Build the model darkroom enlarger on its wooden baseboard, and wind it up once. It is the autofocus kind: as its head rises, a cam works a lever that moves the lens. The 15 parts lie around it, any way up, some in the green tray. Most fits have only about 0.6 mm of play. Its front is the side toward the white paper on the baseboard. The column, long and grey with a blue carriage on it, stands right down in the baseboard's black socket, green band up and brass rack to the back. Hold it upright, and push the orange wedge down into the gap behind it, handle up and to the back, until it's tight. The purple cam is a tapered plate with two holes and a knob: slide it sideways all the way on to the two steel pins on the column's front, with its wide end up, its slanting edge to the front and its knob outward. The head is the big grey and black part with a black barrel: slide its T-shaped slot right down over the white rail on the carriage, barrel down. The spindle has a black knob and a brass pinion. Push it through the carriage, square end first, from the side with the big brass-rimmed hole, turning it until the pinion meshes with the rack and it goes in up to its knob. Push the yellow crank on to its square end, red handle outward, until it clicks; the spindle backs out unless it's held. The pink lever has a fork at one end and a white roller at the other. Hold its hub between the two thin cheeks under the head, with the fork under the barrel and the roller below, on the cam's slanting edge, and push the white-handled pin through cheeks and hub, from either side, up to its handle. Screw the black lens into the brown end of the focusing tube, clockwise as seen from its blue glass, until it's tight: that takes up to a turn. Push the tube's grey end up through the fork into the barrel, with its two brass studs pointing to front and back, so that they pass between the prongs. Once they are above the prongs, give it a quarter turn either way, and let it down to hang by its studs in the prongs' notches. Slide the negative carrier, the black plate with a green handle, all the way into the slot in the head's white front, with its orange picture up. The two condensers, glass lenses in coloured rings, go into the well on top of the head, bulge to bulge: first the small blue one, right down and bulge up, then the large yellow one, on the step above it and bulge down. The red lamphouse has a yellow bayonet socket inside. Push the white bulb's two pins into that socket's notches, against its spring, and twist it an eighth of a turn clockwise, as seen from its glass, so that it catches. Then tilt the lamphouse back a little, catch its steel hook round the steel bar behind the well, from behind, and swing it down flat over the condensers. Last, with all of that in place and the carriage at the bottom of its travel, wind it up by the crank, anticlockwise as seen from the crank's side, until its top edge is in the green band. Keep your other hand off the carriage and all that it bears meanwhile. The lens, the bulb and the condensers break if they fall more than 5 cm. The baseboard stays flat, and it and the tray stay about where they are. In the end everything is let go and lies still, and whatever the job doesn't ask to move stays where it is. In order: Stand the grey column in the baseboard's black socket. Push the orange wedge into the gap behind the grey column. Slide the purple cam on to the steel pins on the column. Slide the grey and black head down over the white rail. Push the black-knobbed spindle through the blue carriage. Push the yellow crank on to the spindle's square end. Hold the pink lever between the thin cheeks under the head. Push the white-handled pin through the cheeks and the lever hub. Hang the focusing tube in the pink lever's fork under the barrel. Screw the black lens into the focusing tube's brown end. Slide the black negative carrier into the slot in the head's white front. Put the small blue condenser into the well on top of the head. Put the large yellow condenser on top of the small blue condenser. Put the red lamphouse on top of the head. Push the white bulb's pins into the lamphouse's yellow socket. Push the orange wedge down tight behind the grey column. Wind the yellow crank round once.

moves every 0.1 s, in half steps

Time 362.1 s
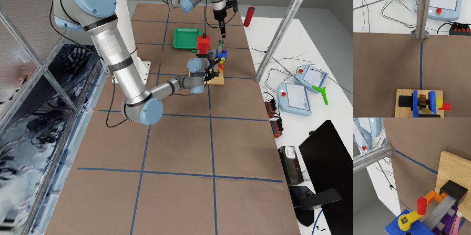C555 R566699501554550567429571505038 L575664528534594499496500400052

L464498480
L479500488
L489500491
L493500495
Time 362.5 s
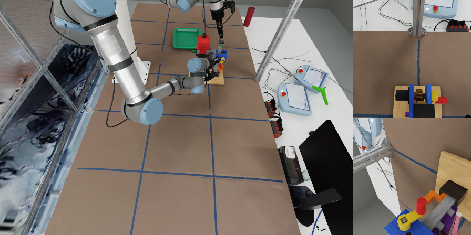C555 R565699501554550567429571505038 L572664526534594499494501400052

L495502494
L495500494
L496500496
L498500496
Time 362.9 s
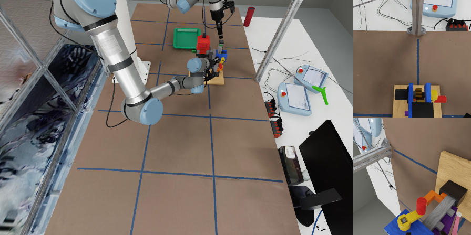C555 R565699501554550567429571505038 L571665526534594498494501400052

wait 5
L502504502
L504508500
L506516501
L510526501
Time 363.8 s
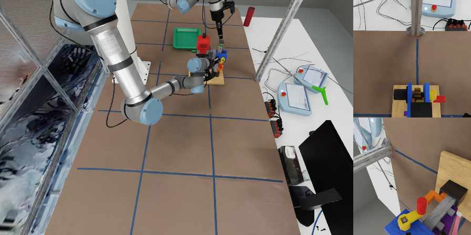C555 R565699501554550567429571505038 L572665525534594498494500400052

L512536501
L516546502
L518552502
L521554504
